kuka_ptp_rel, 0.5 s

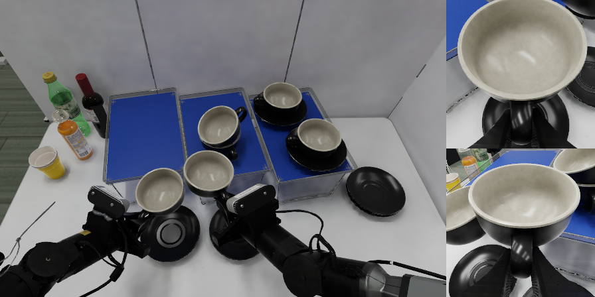R joints 61 87 -38 49 -27 -30, 270 6 208, 72 58 -38, 57 -81 -14, 15. L joints -18 58 -21 -59 13 66, 249 180 168, 64 -42 -65, -52 -85 4, 15. Camera 1 8 732, 61 0 -79, 0 -100 0

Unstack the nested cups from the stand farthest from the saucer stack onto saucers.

R: PTP_REL {A1 13.19, A2 6.77, A3 5.71, A4 14.35, A5 -17.54, A6 2.25}
R: GRIP(0.0)
L: PTP_REL {A1 -17.85, A2 5.90, A3 5.95, A4 -6.23, A5 -20.94, A6 -10.39}
L: GRIP(0.0)
